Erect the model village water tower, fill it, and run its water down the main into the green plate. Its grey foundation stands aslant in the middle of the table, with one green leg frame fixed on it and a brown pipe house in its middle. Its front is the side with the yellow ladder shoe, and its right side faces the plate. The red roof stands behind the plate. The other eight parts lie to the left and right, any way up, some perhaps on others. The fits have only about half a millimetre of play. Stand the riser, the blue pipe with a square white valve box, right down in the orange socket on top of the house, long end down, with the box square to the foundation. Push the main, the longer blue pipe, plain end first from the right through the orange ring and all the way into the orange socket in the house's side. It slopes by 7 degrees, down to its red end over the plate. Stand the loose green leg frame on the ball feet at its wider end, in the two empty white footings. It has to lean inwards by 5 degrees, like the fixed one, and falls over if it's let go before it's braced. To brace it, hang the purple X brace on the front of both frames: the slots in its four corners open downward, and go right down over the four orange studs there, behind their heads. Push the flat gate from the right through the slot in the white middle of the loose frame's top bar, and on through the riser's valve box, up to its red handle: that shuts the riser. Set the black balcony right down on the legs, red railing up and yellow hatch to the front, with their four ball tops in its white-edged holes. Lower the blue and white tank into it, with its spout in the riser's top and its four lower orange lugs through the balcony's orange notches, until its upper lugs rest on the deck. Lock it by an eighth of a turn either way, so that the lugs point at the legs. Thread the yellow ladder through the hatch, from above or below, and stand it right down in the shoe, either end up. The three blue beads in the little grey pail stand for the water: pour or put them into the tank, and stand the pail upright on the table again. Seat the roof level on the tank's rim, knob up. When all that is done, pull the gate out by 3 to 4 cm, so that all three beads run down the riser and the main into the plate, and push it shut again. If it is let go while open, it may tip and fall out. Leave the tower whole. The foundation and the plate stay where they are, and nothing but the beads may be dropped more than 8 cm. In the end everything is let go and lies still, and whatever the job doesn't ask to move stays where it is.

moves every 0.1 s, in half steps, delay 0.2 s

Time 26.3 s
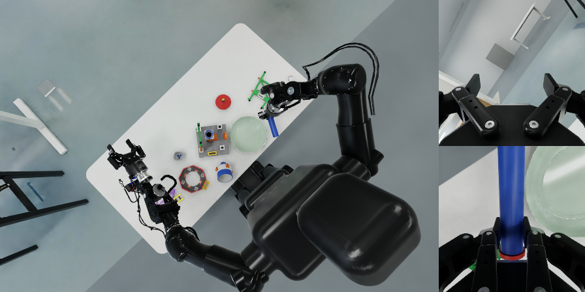C584 R557768310504600494402503478029e588652311 L393726276441500580454418466088e467704179

R490496463480582498490e504498502
R490510461475580494490e498510504
R482518466475578494490
R469532467476580496490
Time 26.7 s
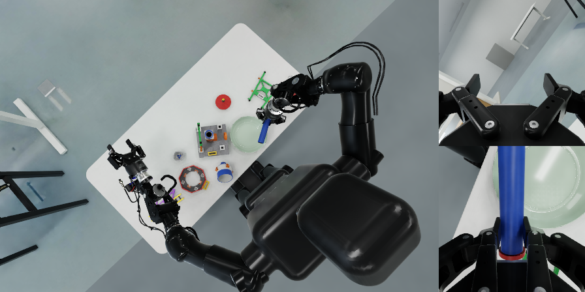C584 R553766304496598481407504538029e591652312 L393726276441500580454418466088e467704179

R461540470478582496490
R459546476481576496490
R462550482485572495490
R464548485487562493490
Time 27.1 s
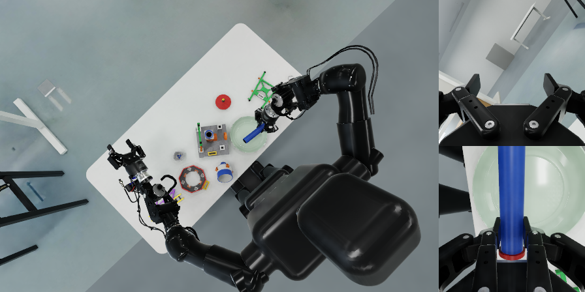C584 R546774297482594470449517584029e591661314 L393726276441500580454418466088e467704179

R468544485489552491490
R463526490493532495490
R457508488498512498490
R461498494
